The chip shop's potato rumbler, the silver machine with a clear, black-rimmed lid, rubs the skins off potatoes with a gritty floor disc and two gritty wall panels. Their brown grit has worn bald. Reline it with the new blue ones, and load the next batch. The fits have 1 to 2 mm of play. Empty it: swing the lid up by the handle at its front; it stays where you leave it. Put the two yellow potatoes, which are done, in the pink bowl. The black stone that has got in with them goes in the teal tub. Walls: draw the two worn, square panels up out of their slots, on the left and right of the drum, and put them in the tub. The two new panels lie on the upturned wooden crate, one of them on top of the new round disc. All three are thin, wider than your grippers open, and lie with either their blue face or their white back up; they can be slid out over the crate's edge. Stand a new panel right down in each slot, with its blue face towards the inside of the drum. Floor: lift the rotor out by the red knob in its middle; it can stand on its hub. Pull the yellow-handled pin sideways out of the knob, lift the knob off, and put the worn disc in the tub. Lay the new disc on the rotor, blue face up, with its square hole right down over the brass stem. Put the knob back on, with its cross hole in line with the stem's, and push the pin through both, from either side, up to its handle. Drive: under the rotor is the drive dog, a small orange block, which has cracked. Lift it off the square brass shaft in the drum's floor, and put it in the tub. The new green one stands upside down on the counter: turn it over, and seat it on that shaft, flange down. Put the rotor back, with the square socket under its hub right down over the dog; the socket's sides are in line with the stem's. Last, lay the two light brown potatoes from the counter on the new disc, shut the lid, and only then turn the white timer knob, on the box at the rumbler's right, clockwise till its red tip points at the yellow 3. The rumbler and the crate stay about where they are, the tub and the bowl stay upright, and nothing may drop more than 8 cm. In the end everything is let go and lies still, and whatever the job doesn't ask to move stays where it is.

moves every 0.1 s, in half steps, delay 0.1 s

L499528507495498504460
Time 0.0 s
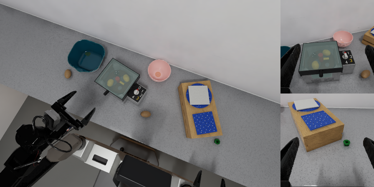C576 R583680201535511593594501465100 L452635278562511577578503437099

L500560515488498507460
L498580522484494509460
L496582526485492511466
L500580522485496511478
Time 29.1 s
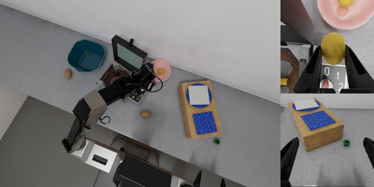C576 R583680201535511593594501465100 L515689323530578555586502450033

L548530517
L540540522502504499490
L543540536503504497490
L543536541504504494490
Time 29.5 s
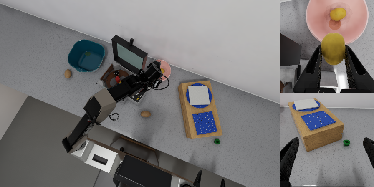C576 R583680201535511593594501465100 L524693328534574557585501447033

L530550540
L521560541500502500490
L518572538
L516584532
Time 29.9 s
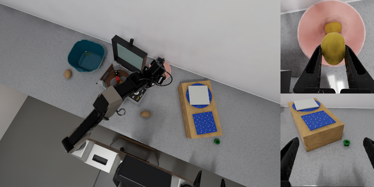C576 R583680201535511593594501465100 L529701335537573558584500446033

L510562518
L507556512
L511554515
L509534511502500499514
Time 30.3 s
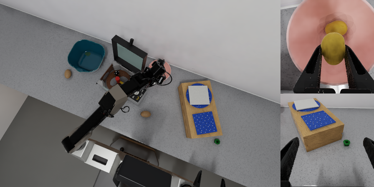C576 R583680201535511593594501465100 L531712339536574557584500446033

L502518506500500500512
L499508498498502501507
hold
hold
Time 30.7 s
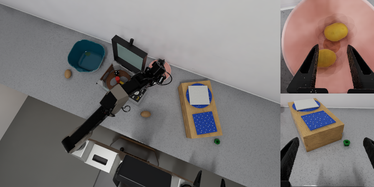C576 R583680201535511593594501465100 L532714339537573557584500446044

hold
L494472490
L488442481
L489422479
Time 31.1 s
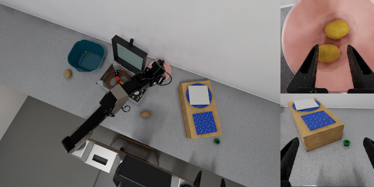C576 R583680201535511593594501465100 L530713338535575556584501446044

L492414480505500496500
L496444486
L502474488
L504492494
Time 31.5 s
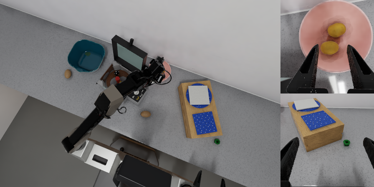C576 R583680201535511593594501465100 L528700336537572558584500446044

L502504495
L502504495
L502502495
L502502495
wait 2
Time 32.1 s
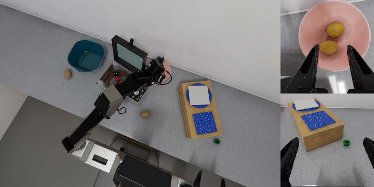C576 R583680201535511593594501465100 L528701336537573558584501446044

hold
hold
L488488477498498501500
L476476452496498502500
L482472458
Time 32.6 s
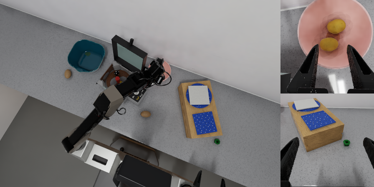C576 R583680201535511593594501465100 L526703331533576556585502447044

L478452462501500497500
L462456460
L459464459498498501500
L452458468
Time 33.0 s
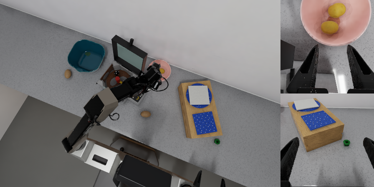C576 R583680201535511593594501465100 L520698324532577555585501448044

L442458474499498498500
L442466481
L439466499497496499500
L432472513497494499500
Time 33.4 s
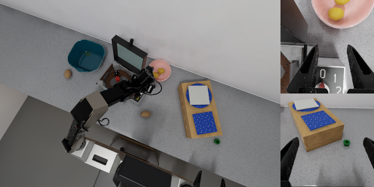C576 R583680201535511593594501465100 L511693319532578554586500448044

L424480530496494500500
L423488539494494500500
L425490544496492502500
L423496539495490504500
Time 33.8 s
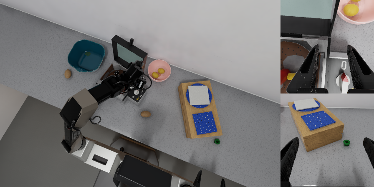C576 R583680201535511593594501465100 L498691325531580552587498451044

L421498533493490505500
L422498531493490505500
L427496528495488504500
L436498523495490504500
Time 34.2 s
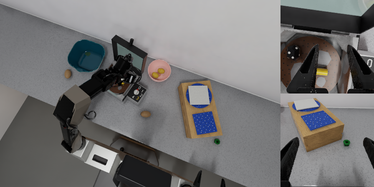C576 R583680201535511593594501465100 L484691330525583550590499457044

L446498516495492504500
L455498512495492504500
L465498510496494502500
L473496509
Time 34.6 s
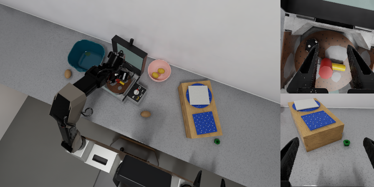C576 R583680201535511593594501465100 L476692331520586547592500461044

L476496510498498501500
L479496507499496503500
L480498508
L482498508
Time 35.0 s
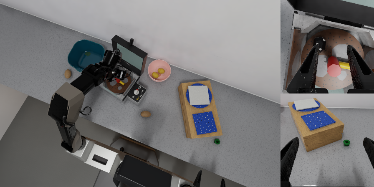C576 R583680201535511593594501465100 L473691332519586547593500463044

L479498507498498501500
L484498504
L491498504
L495496504
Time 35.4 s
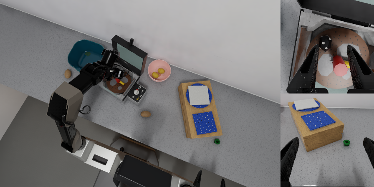C576 R583680201535511593594501465100 L470692333518587546593500464044

L497498503
L497498503
L499498503
hold
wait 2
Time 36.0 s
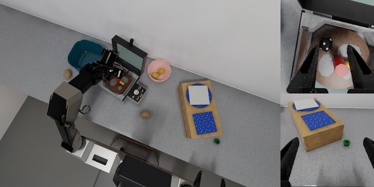C576 R583680201535511593594501465100 L470691333518587546593500464044

hold
L491520499489498505500
L486542497480496508500
L485548500479496511500
L484552498479496511500
L493544503487498505500
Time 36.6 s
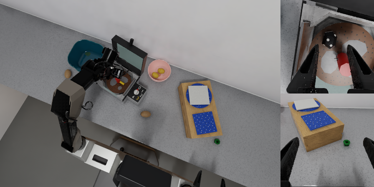C576 R583680201535511593594501465100 L467697332512593536594501465044

L499540507494500502500
L501540508
L501544508
L500532504
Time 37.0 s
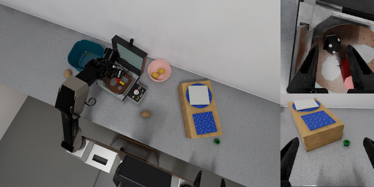C576 R583680201535511593594501465100 L468703334512593534594501465044

L500518500
L500508500498498501475
L500504500500500500475
L500502500500500500486
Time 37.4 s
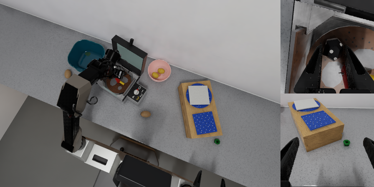C576 R583680201535511593594501465100 L467706334511594533594501465027

L500500500500500500492
L500502500500500500492
L500502500500500500492
L499480498
L500460496
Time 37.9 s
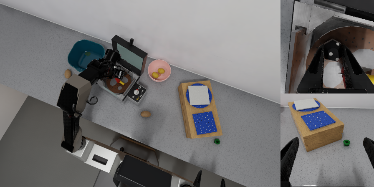C576 R583680201535511593594501465100 L467706334511594532594501465027

L501440497
L503428501
L503436501
L501450502
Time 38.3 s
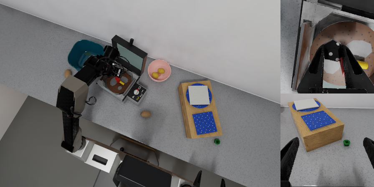C576 R583680201535511593594501465100 L467695333511594532594501465027

L500474500
L501488502
hold
hold
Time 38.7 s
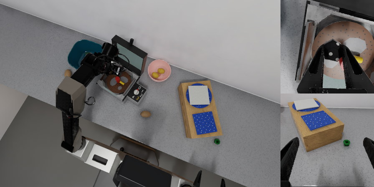C576 R583680201535511593594501465100 L467691333511594533594501465027

hold
hold
L477492518504498498490
L454484536507498497490
L456486534507496497490
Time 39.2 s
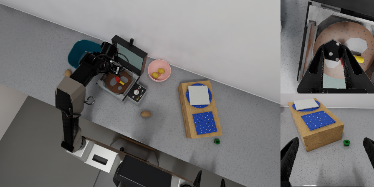C576 R583680201535511593594501465100 L464691335512593533594501465027

L453492537509494496490
L448498541510496498490
L438502548510494498490
L455502532506496498490
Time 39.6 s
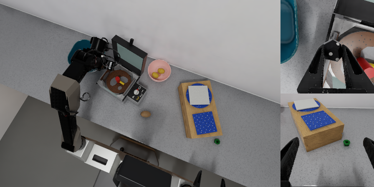C576 R583680201535511593594501465100 L455689344513590540594501467027

L455510532506496498490
L450516540508496499490
L439520547510494498490
L454516530506496498490
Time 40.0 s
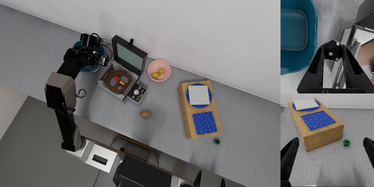C576 R583680201535511593594501465100 L447690351515587547595501468027

L454520530504496498490
L451522538507498497490
L441526546510496498490
L454522530504494500490
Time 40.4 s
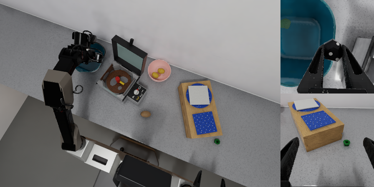C576 R583680201535511593594501465100 L438693358516584552595501469027

L458528528504496498490
L455532538507498497490
L447538544507496497490
L447546539506496498490
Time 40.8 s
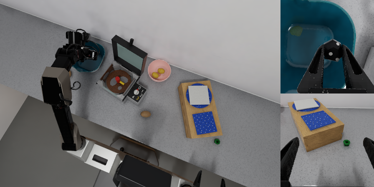C576 R583680201535511593594501465100 L430697365516581556596501471027

L456556534504496498490
L473570524
L486582514
L497562503
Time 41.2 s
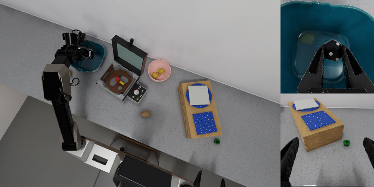C576 R583680201535511593594501465100 L424707371516579559596501473027

L501562502
L505570507
L505558507
L505560502
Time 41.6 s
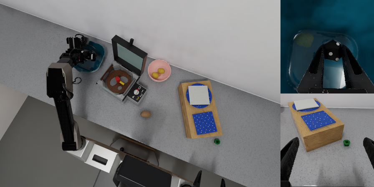C576 R583680201535511593594501465100 L423718373516579559596501473027

L506564504
L507544501497500499514
L505526496497500499513
L505510496498500501509
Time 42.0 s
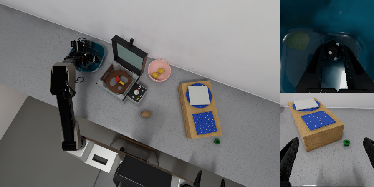C576 R583680201535511593594501465100 L424727373516580558596500473038

L504500500
L506500500
L506500500
L501474487
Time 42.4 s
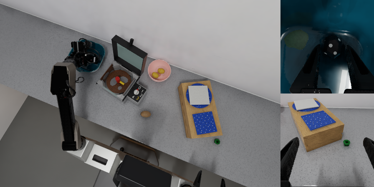C576 R583680201535511593594501465100 L424727373516580558596500473039

L495448472
L491412473
L492390482
L490396491
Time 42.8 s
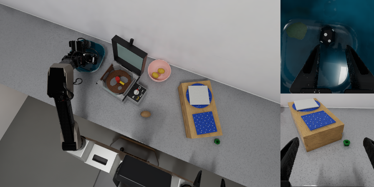C576 R583680201535511593594501465100 L424716367516582555596499473039

L492410497506500500500
L495450498
L496480500
L496498500
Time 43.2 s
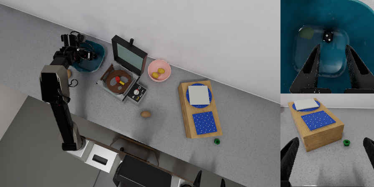C576 R583680201535511593594501465100 L424703367516579559596500473039

L496502500
L496502500
hold
hold
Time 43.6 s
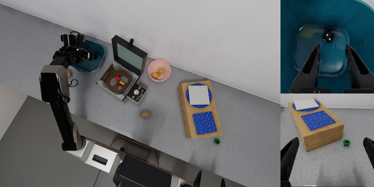C576 R583680201535511593594501465100 L423703367516580558596500473039

hold
hold
L516490476500506500487
L530478453500512500487
L531476455500510500492
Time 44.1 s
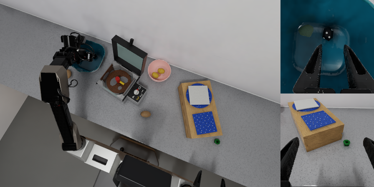C576 R583680201535511593594501465100 L424705363517582555596499471028

L539460458504512500500
L544462449504514500500
L548462439504514498500
L536466457504510498500
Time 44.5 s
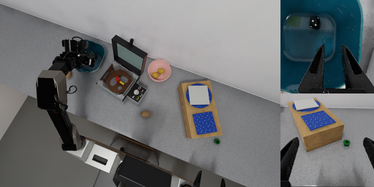C576 R583680201535511593594501465100 L431700353522581554593500464026

L536466457504512500500
L539468447504512500500
L547470435502514499500
L535470455504512498500
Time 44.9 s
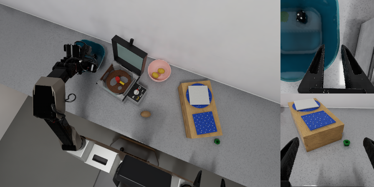C576 R583680201535511593594501465100 L437696344525581553590500457026

L535472455506512498500
L534478451504510498500
L535482449502510499500
L531480459504510498500
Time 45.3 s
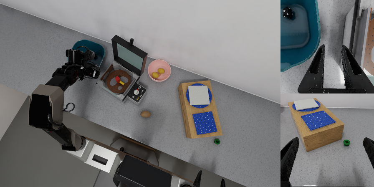C576 R583680201535511593594501465100 L442693335530580552587499451026

L524482470504508498500
L519488477503506501500
L518492480
L516494480502504499500
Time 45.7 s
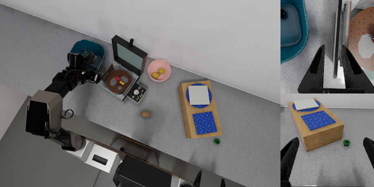C576 R583680201535511593594501465100 L446691331531580551585500448026

L514494481502506499500
L511494485
L513494484
L513496484502504499500
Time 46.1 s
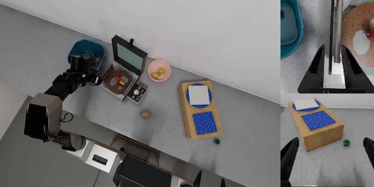C576 R583680201535511593594501465100 L447690328532580551584500446026

L511496489
L507496495
L506496498
L504498498
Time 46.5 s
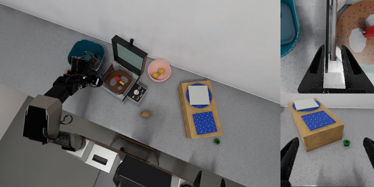C576 R583680201535511593594501465100 L448690326533579551584500445026

L504498498
hold
hold
hold
hold
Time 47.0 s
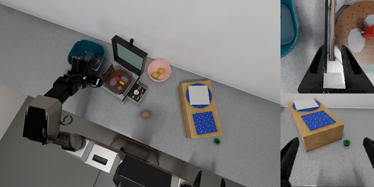C576 R583680201535511593594501465100 L449690326534579551583500445026

hold
L505520507
L512538512
L512546514
L512550512
L511544517
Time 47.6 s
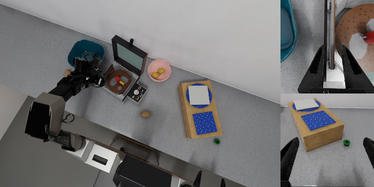C576 R583680201535511593594501465100 L451695329534578553583501445026

L511542517
L506528510
L503516503
L500508500500500500474
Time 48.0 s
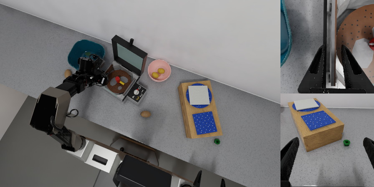C576 R583680201535511593594501465100 L452701331534579551583500445026

L500504500500500500474
L500502500500500500488
L500502500500500500494
L500500500500500500494
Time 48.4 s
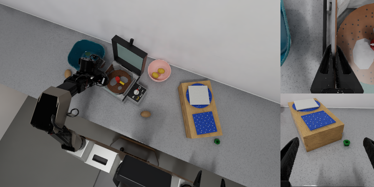C576 R583680201535511593594501465100 L452701331534579552583501445006

L500500500500500500494
L500472500
L500444500
L498414501
L498396501
L501390502
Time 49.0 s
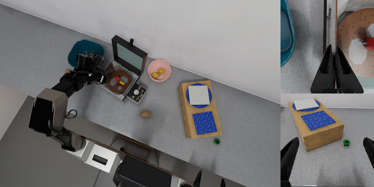C576 R583680201535511593594501465100 L452690331533580550583500445006

L501392502
L502410504
L502428504
L500458504
